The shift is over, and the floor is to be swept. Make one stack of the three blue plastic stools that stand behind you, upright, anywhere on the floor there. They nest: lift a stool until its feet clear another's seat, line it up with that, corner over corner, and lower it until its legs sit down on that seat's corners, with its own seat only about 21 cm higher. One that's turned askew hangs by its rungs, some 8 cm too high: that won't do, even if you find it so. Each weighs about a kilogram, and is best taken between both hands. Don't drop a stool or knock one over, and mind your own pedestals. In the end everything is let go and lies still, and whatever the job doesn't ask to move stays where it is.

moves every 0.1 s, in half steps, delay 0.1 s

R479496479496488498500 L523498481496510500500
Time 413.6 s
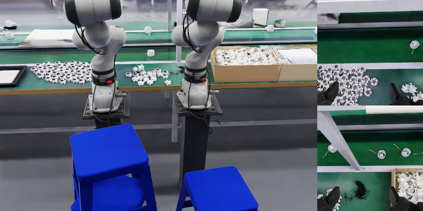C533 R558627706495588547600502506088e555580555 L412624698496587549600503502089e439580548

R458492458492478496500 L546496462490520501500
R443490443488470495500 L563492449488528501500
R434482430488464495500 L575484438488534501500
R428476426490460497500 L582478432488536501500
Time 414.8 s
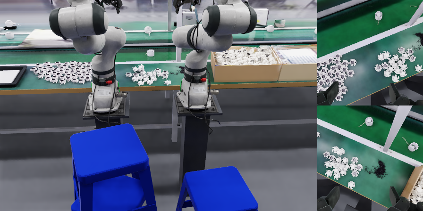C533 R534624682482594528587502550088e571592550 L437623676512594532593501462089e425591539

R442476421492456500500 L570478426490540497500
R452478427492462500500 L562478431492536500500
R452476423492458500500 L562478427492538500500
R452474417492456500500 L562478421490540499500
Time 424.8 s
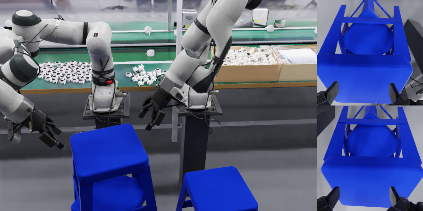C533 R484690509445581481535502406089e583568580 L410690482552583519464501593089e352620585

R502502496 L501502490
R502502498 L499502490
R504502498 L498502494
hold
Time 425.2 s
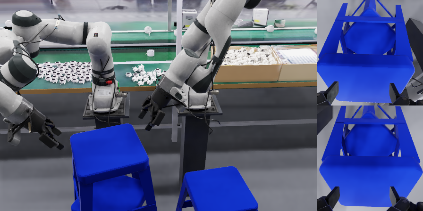C533 R484690508446581479535500406089e582567580 L410690481554582519464502593089e353620585

hold
hold
hold
hold
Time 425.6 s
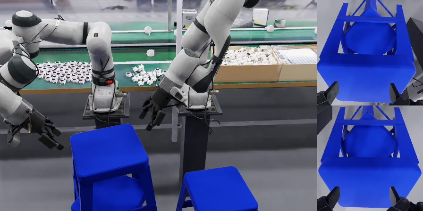C533 R484690508446582479535499406089e581567581 L410690480554582519464502593089e353620584

hold
hold
hold
hold
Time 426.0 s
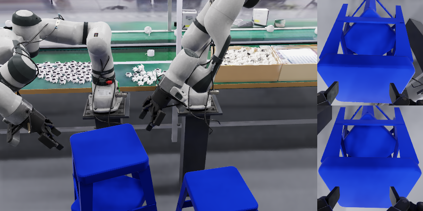C533 R484690508446582479535499406089e581567580 L410690480554582519464502593089e353620584

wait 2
R502518498 L506520500
R506538496502500502500 L510540499502502500500
R506560494 L512562497
R502572492 L512578497
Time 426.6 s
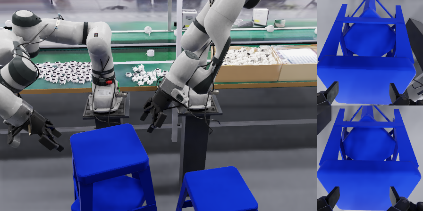C533 R486694508447582479536499407089e580568578 L410693480554582519465501594089e353620583

R494576492504502506500 L510584495e503522482
R489580489504502506500 L508586492e503524482
R485582487502502506500 L506588494
R483584489502502506500 L502586494
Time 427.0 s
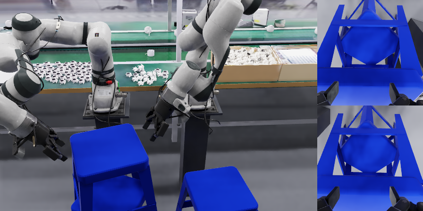C533 R488705508448583479536499407089e578573570 L412705480554582520466500594089e353622581

R483586489502502506500 L500586492
R483586489502502506500 L503586488e507532474
R479582487502502506500 L511582489e507532472
R473578485 L517578489
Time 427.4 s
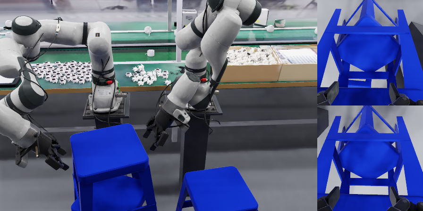C533 R488717508447583480535500406089e576581560 L411718481553582520465500594089e354624579

R465554482 L526552495
R459534480 L534528498
R457516480 L538514498
R459506478 L540508502e502504492
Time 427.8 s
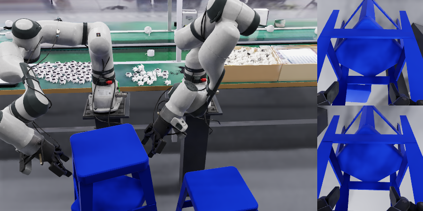C533 R485725507446582481535501406089e574588553 L413725481553583520465500594089e355625577

R465504480 L542506506e502502494
R469504482 L540506510
R473502489 L535500514504500498500
R474498491 L531494516
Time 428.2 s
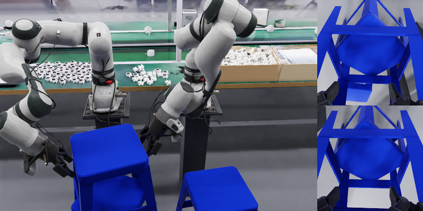C533 R481725505446582481534500406089e571589552 L416726481554582519464502593089e355626576

R474494491500498504500 L533490514504502498500
R472492491500498506500 L535488516504502496500
R472490491500498506500 L535488514504502496500
R474490491502498506500 L531490512
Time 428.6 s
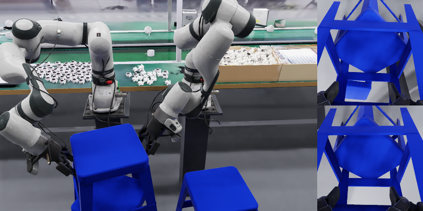C533 R479725504446581480534500406089e569589551 L419725482555581520464501593089e355625576

R468488490500498508500 L531488512504502496500e500492500
R465484488500498508500 L537486514504502496500e502492500
R461480488500498508500 L541482516504502494500
R457478486499500510500 L545482516504500494500
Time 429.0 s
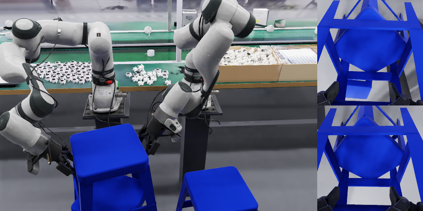C533 R479725504446581480534500406089e569589551 L419725482555581520465501593089e355625576

R459478486499500510500 L545482518506500494500
R459478486499500510500 L545482516506500494500
R459478486499498510500 L545482516506500494500
R459478486499500510500 L545482516506500494500
R459478486499500510500 L545482516506500494500
R459478486499500510500 L545482516506500494500
R459478486499500510500 L545482516506500494500
R459478486499500510500 L545482516506500494500
R457462488498500508500 L543464518506500494500
R455444488498500508500 L541448520506500494500
R453426488498500508500 L539430522506500494500
R454412490498500506500 L541414524506500492500
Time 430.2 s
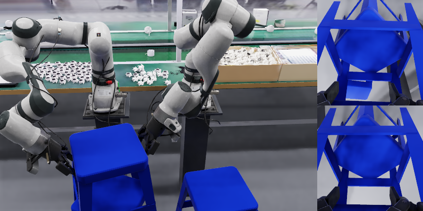C533 R478723504445581480534500406089e570588552 L418724482555582519465501594089e355623577

R461408482498510506500 L544408532507508490500
R465408476498518504500 L546410542509516488500
R468426468500530506500 L547430555509526486500
R468446460498536508500 L549448561507534486500
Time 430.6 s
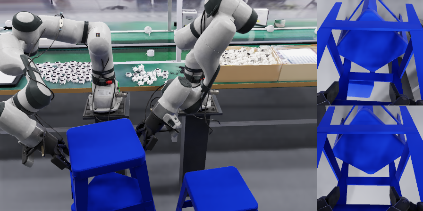C533 R477716502443580481531500405089e573585555 L416716483555582517469501595089e354618581

R470460454497542510500 L551462561505540486500
R466468452497544512500 L553466559503542488500
R461472450497546514500 L551468555503542490500
R457474450499546516500 L550470549502542492500
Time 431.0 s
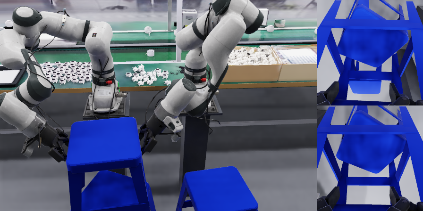C533 R478713498442581492513500401089e580586557 L416714490560580507487501599089e351616593

R452474451499546516500 L552472547502542492500
R450474453501546516500 L554472543500544492500
R448474455501546514500 L558470541498542492500e502474576
R448476461501542514500 L560466535499540490500e506474568
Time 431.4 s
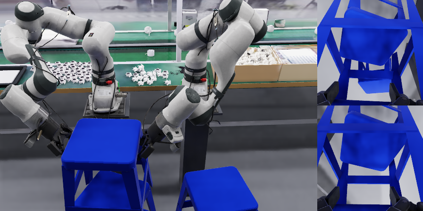C533 R478713492440580505493501400089e585594555 L415715496561579495508501600089e350613605

R448478469501534512500 L561464525498532492500
R449478475501530510500 L561462517498526492500
R451478479503526510500 L561462513498524492500
R453476482503526510500 L564464511498524492500
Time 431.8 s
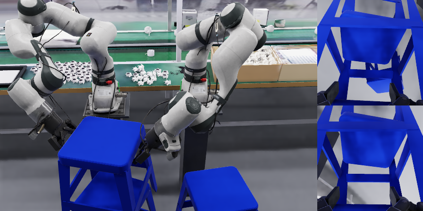C533 R477713487440578515477501403089e585601551 L415715501560579485523501597089e352608613

R455476484503524510500 L566464507497522490500
R457476486504524508500 L566462505497520490500
R457476488504524508500 L566460503497520488500
R458476492504518508500 L566460497495516488500
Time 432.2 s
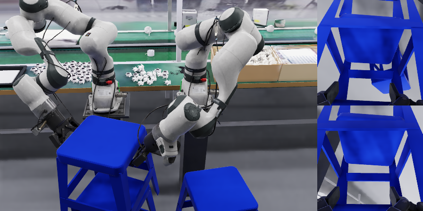C533 R475713484440578521468501405089e584604549 L416715504558579479533501595089e353604616

R460476498502514508500 L564462493495510490500
R464476502502508506500 L563462489495506490500
R466476506504506506500 L565462487497504488500
R468474506504506506500 L565462485497502488500
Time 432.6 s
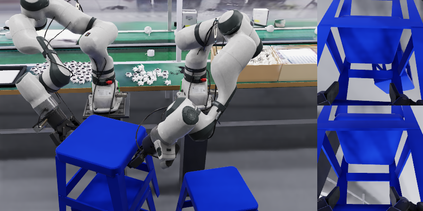C533 R474714483441577523464500407089e582607547 L416715506557579477537501593089e354603618

R468474506504506506500 L565460483495502488500
R468472504504506506500 L565460483495502488500
R468472506504506506500 L565460483495502488500
R472484503502506502500 L573470478493502486500
R476496499500506500500 L580480472491502484500
R478506497498506498500 L586486468489502481500
R480516495496504496500 L590490463487502479500
R480522497 L586492458487502479500
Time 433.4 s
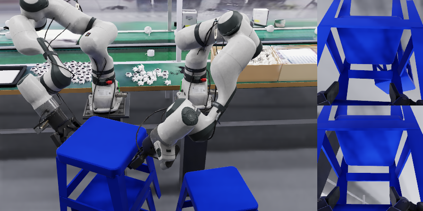C533 R475715482442578523463500407089e582607547 L417717506557579476538501593089e353603616

R476524497 L582494456487502479500
R470524498 L578496454489500481500
R468524498 L575496452487500481500
R466530500 L572502454487500481500
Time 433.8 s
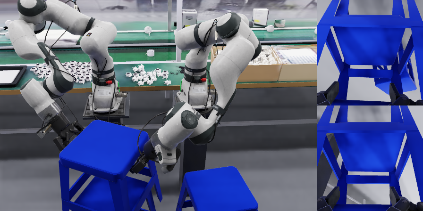C533 R477721482444580522462500407089e581609546 L419722506558578475538501592089e352606613

R464534500 L572506454487500481500
R464546502500502506500 L572520456487500481500
R464554502500502506500 L572530456487500481500
R464538500500504506500 L574514456487500483500e484580469
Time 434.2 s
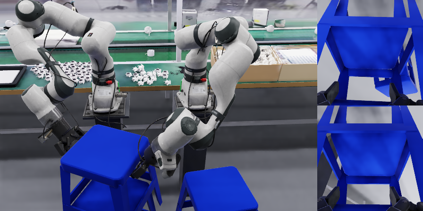C533 R477728482444580522463500407089e580613544 L419730506558577475538501593089e351610610

R464536500 L574512454487500483500e486578469
R464532500 L574508454487500483500
R464530500 L574508456487498483500
R466518502 L574496456487498483500
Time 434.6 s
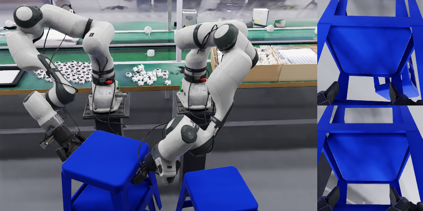C533 R477736481444580522463500407089e579618542 L419737505558577475538502593089e350615606

R466516502 L574494456487500483500
R468512502 L576490458487500483500
R468510504 L576488458489500483500
R468510506 L576486460489498483500
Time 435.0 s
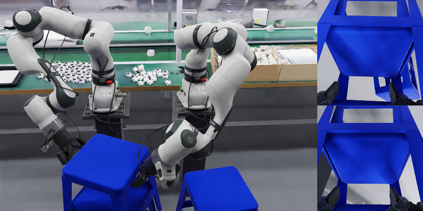C533 R477740481444580522462499407089e578621541 L418742505559577474538502593089e349618604

R470508506502502502500 L576486460489498485500
R470504506 L576482462489500485500e495550486
R472506509 L574482464491500486500
R473506511 L574482468493498486500
